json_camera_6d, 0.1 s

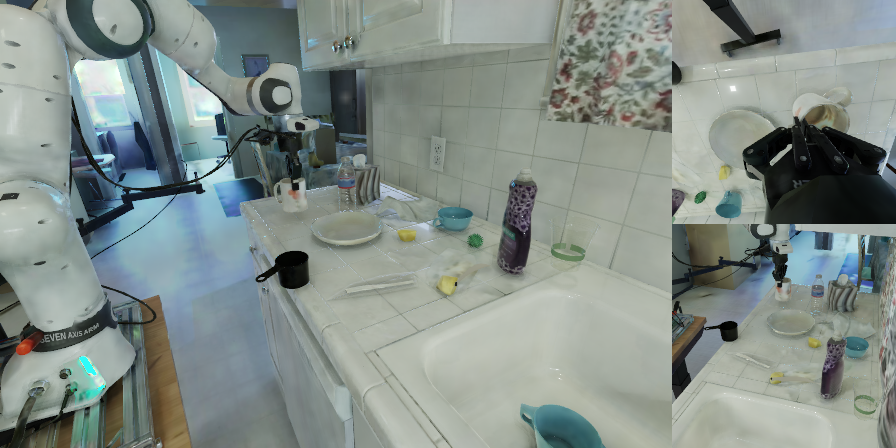R -129 -121 1040, 5 92 38, -33 -35 88, 7. Camera 630, -6 -92 -39
{"arm": {"position": [-0.129, -0.121, 1.040], "rotation": [-0.942, 0.175, -0.287, -0.332, -0.347, 0.877], "gripper": 0.007}}

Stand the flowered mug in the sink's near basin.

{"arm": {"position": [-0.113, -0.121, 1.000], "rotation": [-0.942, 0.176, -0.285, -0.331, -0.347, 0.878], "gripper": 0.000}}
